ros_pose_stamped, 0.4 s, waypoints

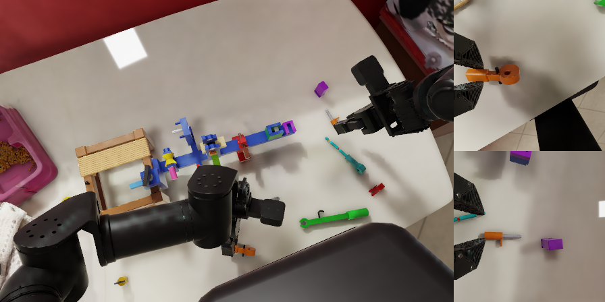R 340 -364 91, 26 9 -96, 21 -98 -3, 33. L 135 26 39, -49 8 -87, -74 50 46, 18. Camera 168 29 942, 23 -8 -97, -33 -94 0
right_pose: {position: {x: 0.3397, y: -0.3637, z: 0.0909}, orientation: {x: -0.985, y: -0.103, z: -0.134, w: 0.030}}
right_gripper: {position: 0.0332}
left_pose: {position: {x: 0.1349, y: 0.0260, z: 0.0394}, orientation: {x: 0.474, y: -0.843, z: -0.159, w: 0.199}}
left_gripper: {position: 0.0179}

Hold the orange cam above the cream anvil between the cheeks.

right_pose: {position: {x: 0.3364, y: -0.3769, z: 0.0619}, orientation: {x: -0.989, y: -0.072, z: -0.129, w: 0.026}}
right_gripper: {position: 0.0329}
left_pose: {position: {x: 0.1329, y: 0.0249, z: 0.0320}, orientation: {x: 0.475, y: -0.842, z: -0.159, w: 0.201}}
left_gripper: {position: 0.0000}
